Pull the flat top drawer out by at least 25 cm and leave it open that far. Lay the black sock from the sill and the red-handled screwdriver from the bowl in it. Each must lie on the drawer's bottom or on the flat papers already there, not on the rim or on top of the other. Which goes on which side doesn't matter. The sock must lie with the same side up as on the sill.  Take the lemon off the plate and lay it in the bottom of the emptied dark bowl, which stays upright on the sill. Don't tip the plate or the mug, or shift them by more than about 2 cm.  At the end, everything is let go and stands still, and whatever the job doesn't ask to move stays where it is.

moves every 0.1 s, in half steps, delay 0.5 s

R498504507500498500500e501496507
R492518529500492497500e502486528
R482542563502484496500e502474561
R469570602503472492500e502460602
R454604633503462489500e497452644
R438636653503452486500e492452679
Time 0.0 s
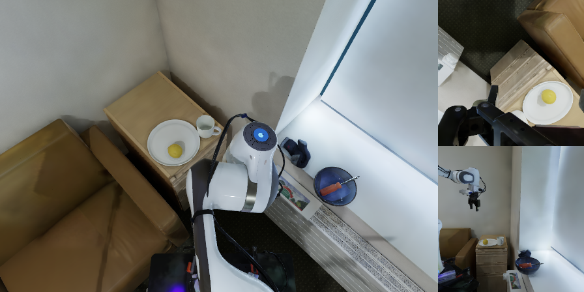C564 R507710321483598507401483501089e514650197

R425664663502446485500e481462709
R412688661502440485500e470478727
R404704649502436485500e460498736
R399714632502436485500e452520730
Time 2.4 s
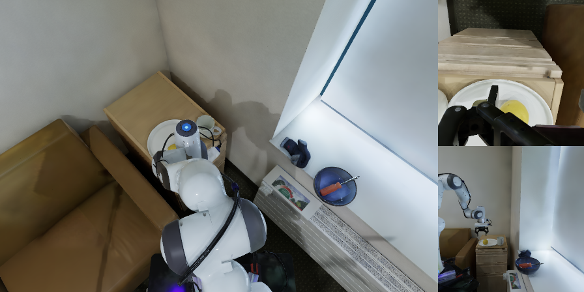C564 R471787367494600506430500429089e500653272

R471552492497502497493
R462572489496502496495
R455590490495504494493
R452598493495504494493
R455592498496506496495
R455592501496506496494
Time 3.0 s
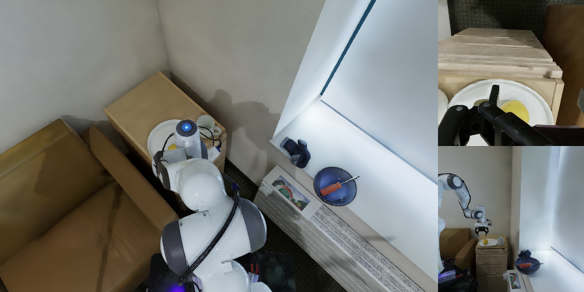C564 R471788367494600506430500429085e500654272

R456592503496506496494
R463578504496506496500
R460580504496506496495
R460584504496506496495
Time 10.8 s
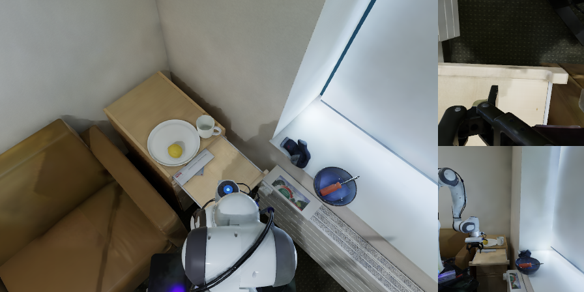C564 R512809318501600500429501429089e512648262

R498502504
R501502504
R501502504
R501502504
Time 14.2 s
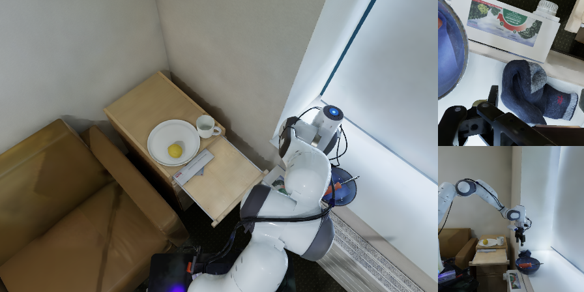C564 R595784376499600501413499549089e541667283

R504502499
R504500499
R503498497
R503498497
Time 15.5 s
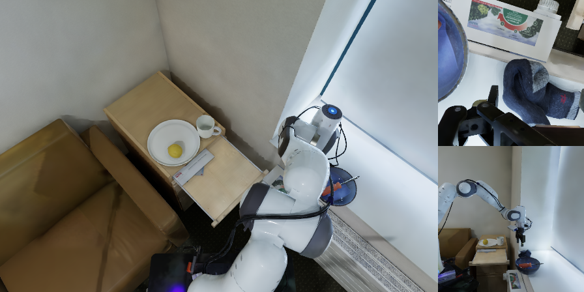C564 R596785377500600499414500552089e541668284

R499592490
R499598490
R502574493504502499500
R503570494
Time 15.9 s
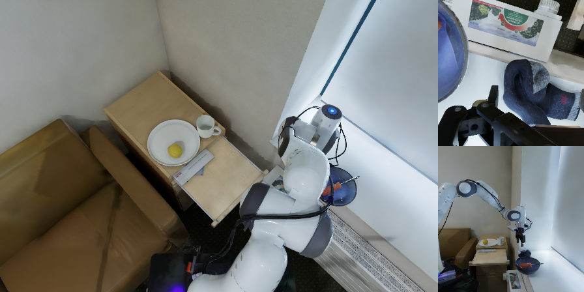C564 R596786377500600499414500552089e541669284

R503568497506502497500
R508562506506502497500
R514560515506502497500
R517546525
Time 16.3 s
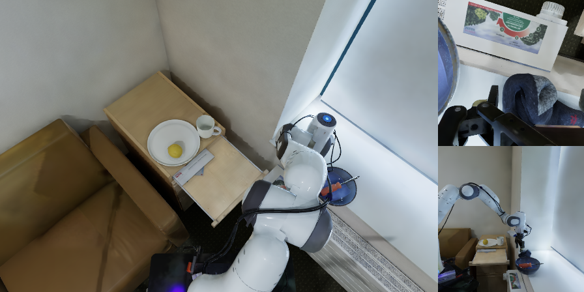C564 R595799375499600497414501552089e543673288

R524532535
R524520535
R520514530
R516508520
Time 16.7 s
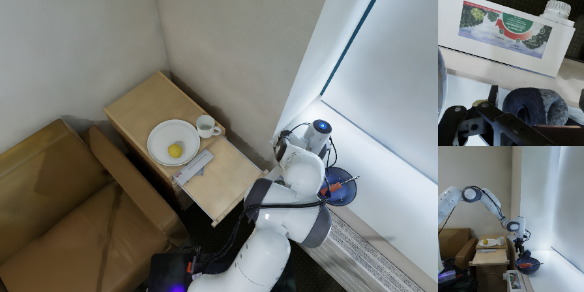C564 R595809374499600497415501552089e545677291

R511506515
R508504509
R505502506
R504502504503502500460
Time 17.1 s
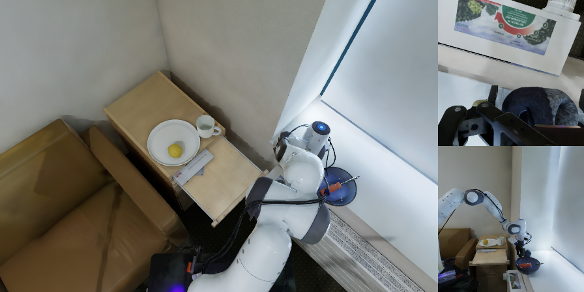C564 R597813377500600498415501552089e546682293

R504502504503502500460
R506502503503500500460
R504502502500500500460
R503504500500500500460
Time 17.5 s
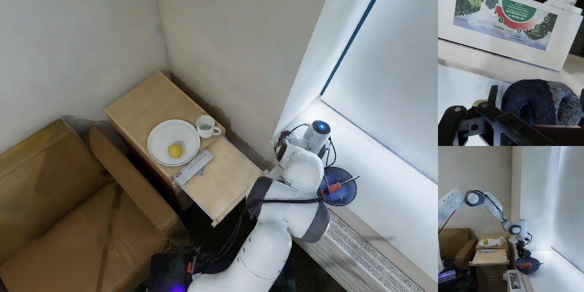C564 R598814379500600499415501552089e547684294

R501504501500500500460
hold
hold
hold
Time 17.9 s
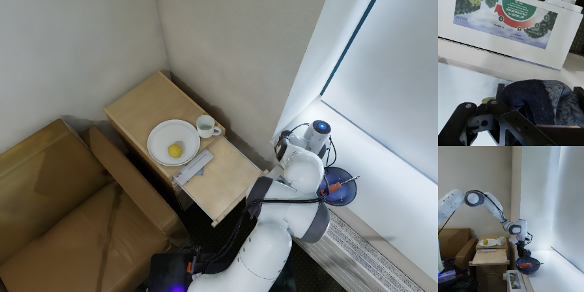C564 R598814379500600499415501553077e547684294

hold
R499472499
R499440499
R490410498
R479384492
R464366487
R451360483
R450394478
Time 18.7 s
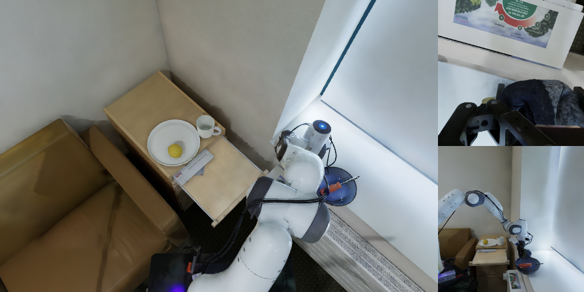C564 R599814380501600499415501553076e547683294

R457430474
R466464472
R474482472
R477486475
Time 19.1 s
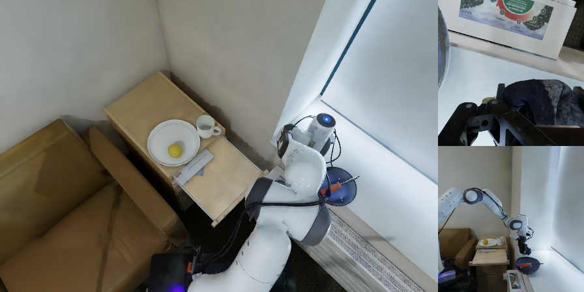C564 R599801382501600500415501553076e545679291

R480482478
R481480482
R485480487
R489486491
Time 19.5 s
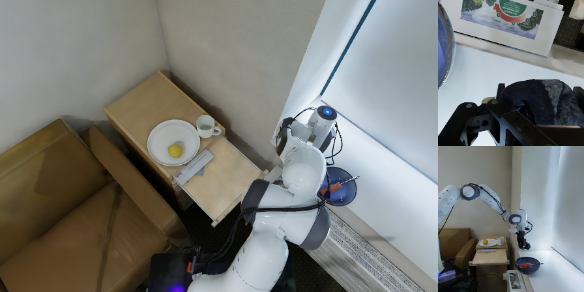C564 R596792382501600501415501553076e542673288

R496494496
hold
R503506503
R504506504
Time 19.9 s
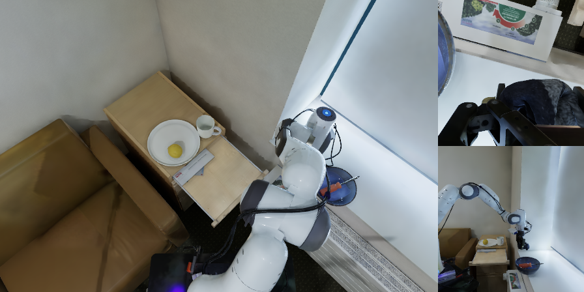C564 R594792380500600499415501553076e542672287

R504506504
R505506506
R505506506
R505504506
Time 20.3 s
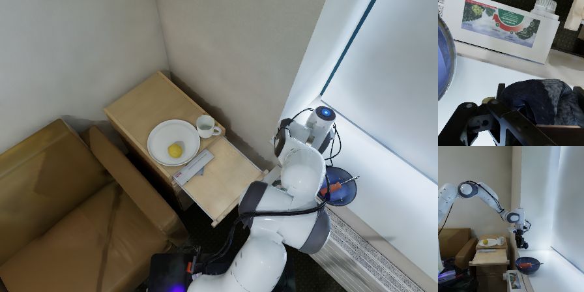C564 R593790378500600499415501553076e541670286

R505504506
R505504506
R504504507
R504502507
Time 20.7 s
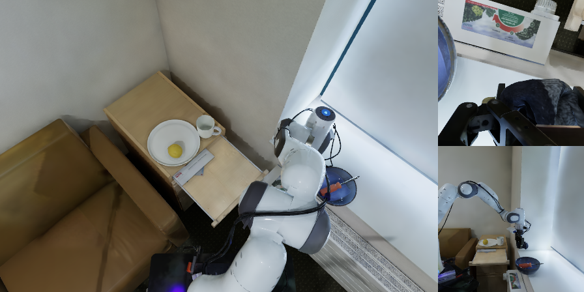C564 R593790378500600499415501553076e541670286

R504500507
R504500504
hold
hold
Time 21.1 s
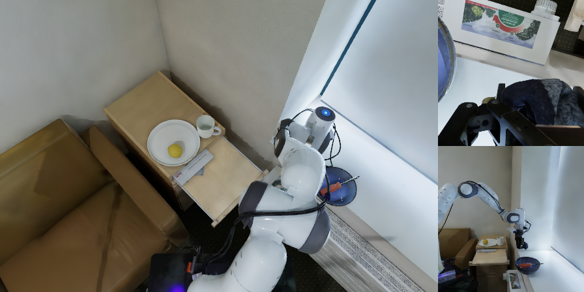C564 R593790378500600499415501553075e541670286

hold
hold
hold
hold
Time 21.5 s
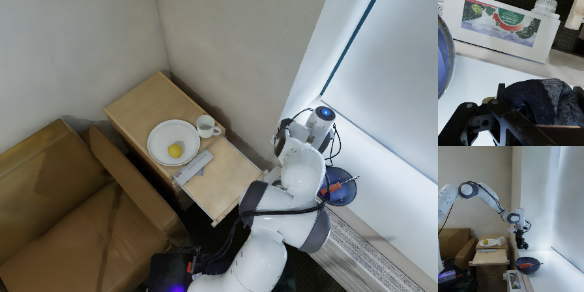C564 R593791379500600499415501553075e541670286

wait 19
R469504499501496501490
R439508496501492501490
R417512493501488501490
R403510489501488499490
R399506485503488497490
R402502482503488497490
R405504479503490497490
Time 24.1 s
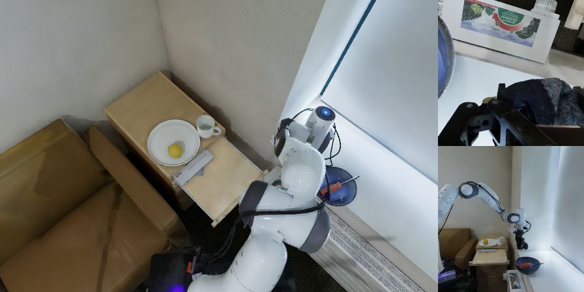C564 R592791379500600499415500552075e541670287

R406508478503490497490
R410512477503492497490
R409516478503494497490
R410520480503494497490
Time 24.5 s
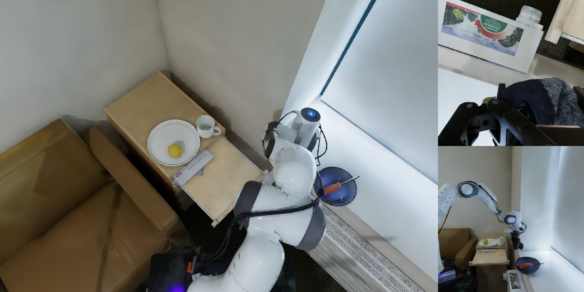C564 R579795380499600499411500546075e537669287

R413520480503494497490
R413522483
R413522483501496499490
R417522484501496499490
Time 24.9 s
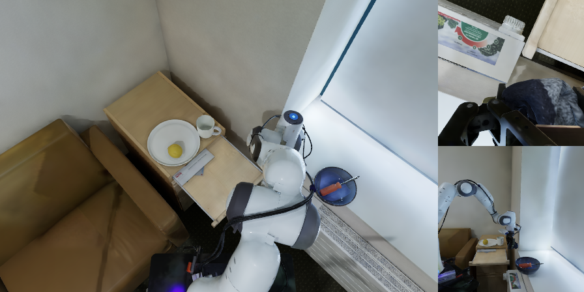C564 R565798379499600499409499541075e533666286

R417524484503496497490
R417528487503496497490
R420530487
R417532490503496497490
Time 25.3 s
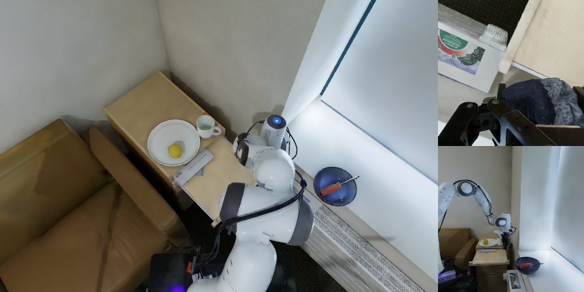C564 R551803377499600499407499537075e529666287

R417536493503496497490
R421538494501496499490
R424544489501496499490
R427552486503496500490
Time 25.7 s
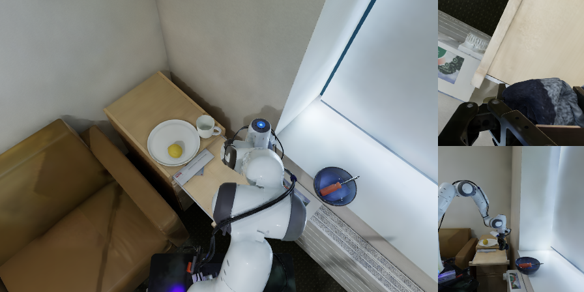C564 R538808376499600499406499534075e525666288

R450542487
R474546478
R495548472
R511554462
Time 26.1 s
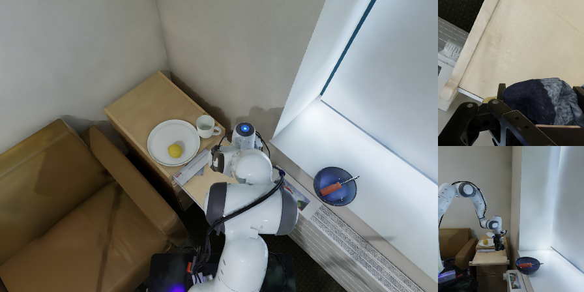C564 R525812374500600499405500531075e521667290

R519558455
R524556456
R526552460
R524544467
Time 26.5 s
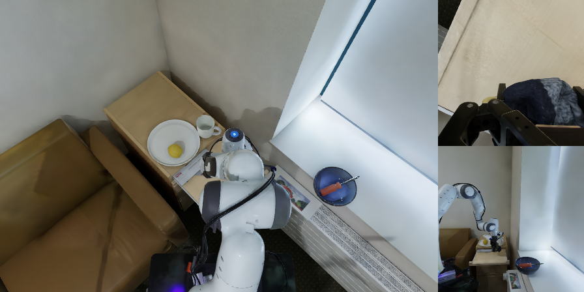C564 R517818372499600499404499529075e518669292

R521536472
R518526481
R516518485
R514510492
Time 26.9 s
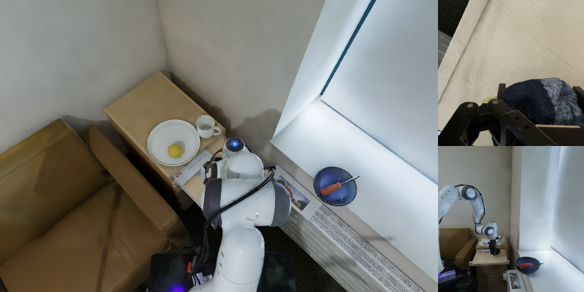C564 R517827365499600499404499529075e519672295

R513506493
R513504496503500497515
R513502496502500496515
R513502496502500496515
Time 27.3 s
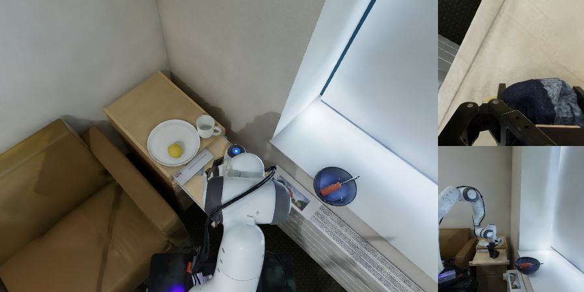C564 R519833361499600499404499529075e520674297

R512502495500502497509
R509502497
R504502499
hold
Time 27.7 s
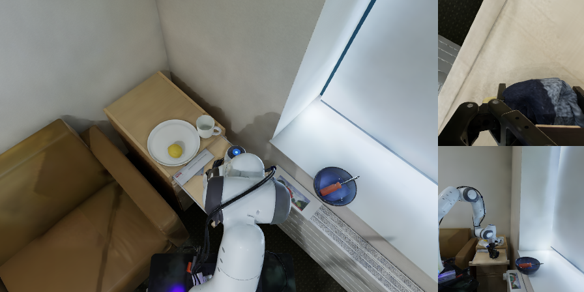C564 R519833361499600500404499529078e520674297

hold
hold
hold
hold
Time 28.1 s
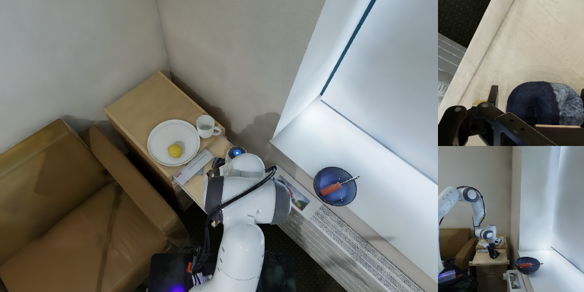C564 R521833360500600500404500529089e520674297

R500460500
R500422500
R504384499
R506356489
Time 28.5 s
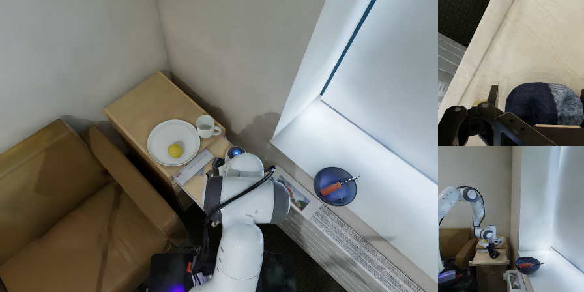C564 R521834360500600500404500530089e519674297

R525344480
R541342470
R535384467
R520426468497498506500
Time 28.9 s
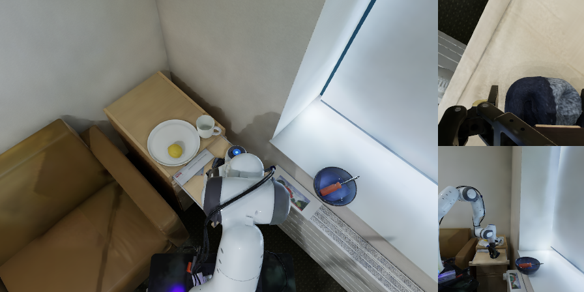C564 R521831362501600501404500530089e519672295

R500464470497496506500
R488486475495496507500
R485492481495496507500
R489490488497496506500
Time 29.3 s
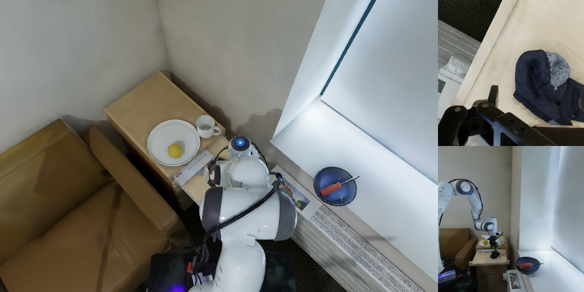C564 R526812363502600502405502531089e519662285

R495488491
R499486493
R500488494
R500492497
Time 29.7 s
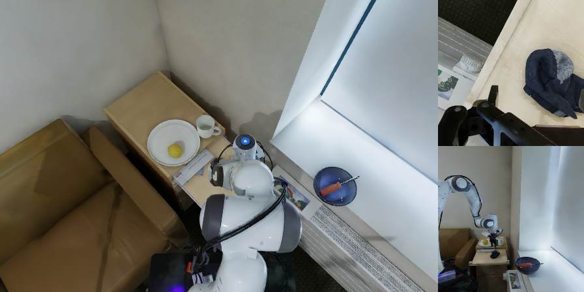C564 R528806361502600502405502531089e520658279

hold
hold
R500504500
R500504500
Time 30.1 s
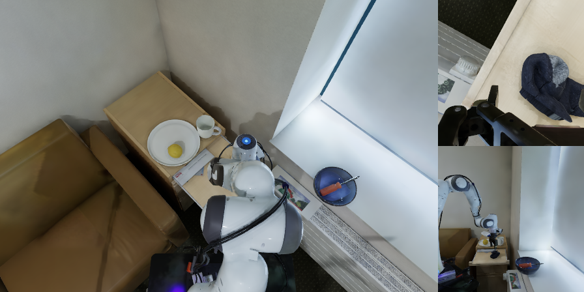C564 R527805360500600501404500529089e520657279

R500504503
R500502503
R500502503
R500502503
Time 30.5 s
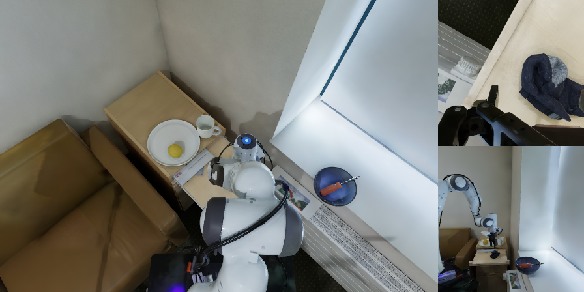C564 R527804359500600500404500529089e521656277

R500502503
R500502503
R526498511500508500500e508504503
R599482528504526499500e530506503
R705460542509552495500e560510497
R821436538512578492500e591514489
R765450524507564493500e575514493
R812442492507572490500e585518486
R834436457507582490500e591522481
R753454464505564493500e571522491
R774450431505566490500e577524483
R746456419503562492500e571524483
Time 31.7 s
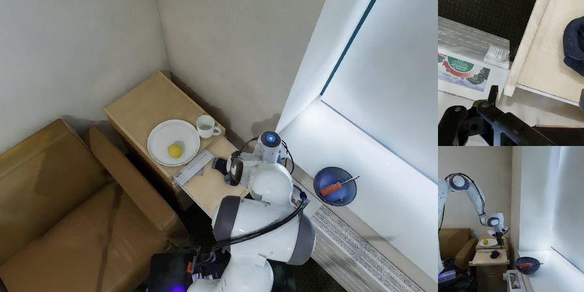C564 R555798363503600505414499551089e527656275

R702464424502552493500e559522487
R632482451500534494500e541520497
R564500484497518497500
R518512508496508498500
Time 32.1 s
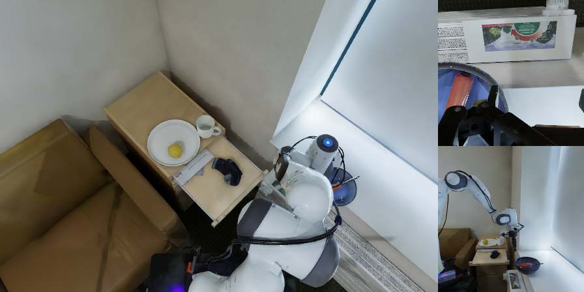C564 R597788357509599508436499577089e538657271

R505514514496504498500
R505514512
R510510507
R511510503
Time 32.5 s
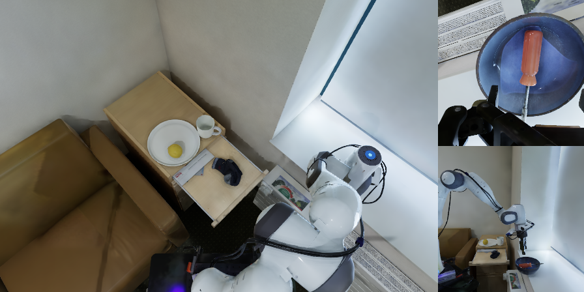C564 R630780344515599509459498591089e546658266

R511506500
R508504500
R504500499
hold
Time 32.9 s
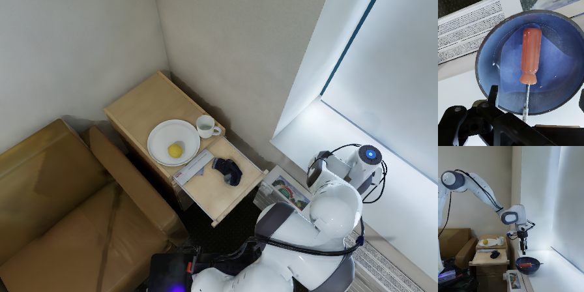C564 R630780345515599508461498592089e547659267

hold
hold
hold
hold
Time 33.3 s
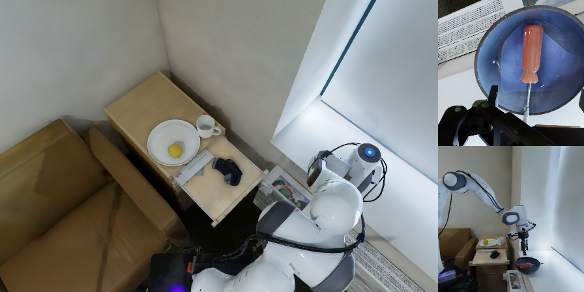C564 R631782345515599507461500592089e548660268

hold
hold
hold
hold
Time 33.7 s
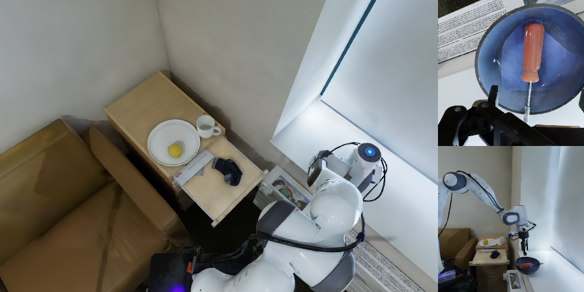C564 R631781345516599506461500592089e548660268

R496528498500502500484
R494558497499504501484
R493580498500504500474
R497594503500504500485
R501592507503504497482
R505586509503504497492
R508572509
R510560510
